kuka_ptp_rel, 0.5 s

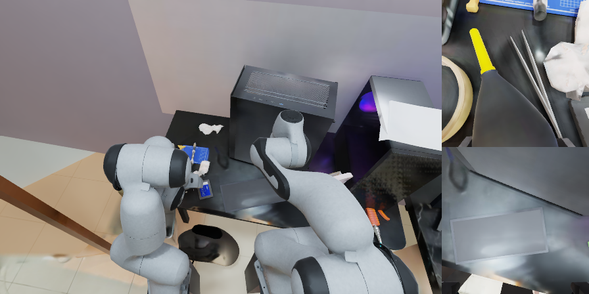R joints -1 -39 -1 -158 1 120 45, 330 -234 309, 1 2 -100, -2 -100 -2, 78. L joints -24 19 16 -164 13 198 28, 379 167 45, 27 -2 -96, -9 -100 0, 41. Camera -157 12 1159, 56 -4 -83, -7 -100 -1

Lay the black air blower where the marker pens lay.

L: PTP_REL {A1 0.74, A2 3.51, A3 -0.87, A4 1.06, A5 -0.17, A6 2.43, A7 -0.33}
L: GRIP(30.5)
